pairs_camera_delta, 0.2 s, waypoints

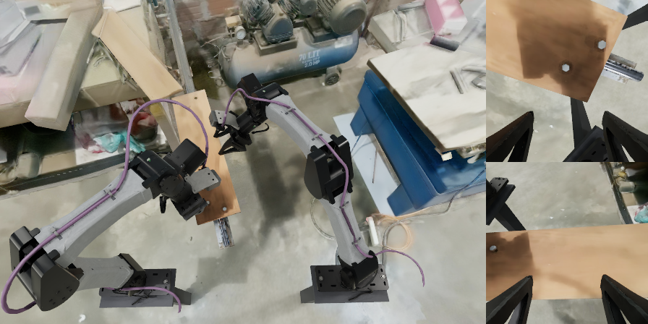R -70 -57 873, -74 52 42, -26 -80 53, 62. L -137 108 786, 17 38 91, 58 71 -40, 63. Camera 1625, -2 -47 -88

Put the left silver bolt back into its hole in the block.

R: position x=-7 y=-16 z=-38 rotation rx=+2.9 ry=-6.5 rz=+1.6 grip=+1 | L: position x=+2 y=-4 z=+0 rotation rx=+0.9 ry=+0.6 rz=-0.3 grip=+1
